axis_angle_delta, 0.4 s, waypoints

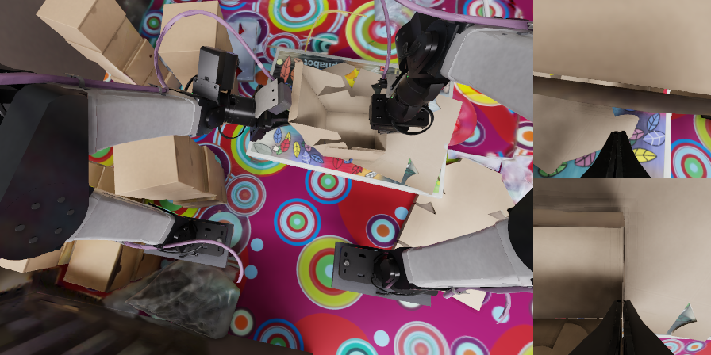R 310 -194 253, -2 -6 -100, 3 -100 5, 2. L 287 17 294, 13 -90 -42, -98 -17 7, 0. Camera 62 2 756, 19 10 -98, 16 -98 -8

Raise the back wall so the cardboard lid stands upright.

right rotation: -0.47 0.11 -0.88 0.2; gripper: 0.0
left position: 1.2 -3.8 1.3; rotation: -0.57 -0.44 0.70 9.6
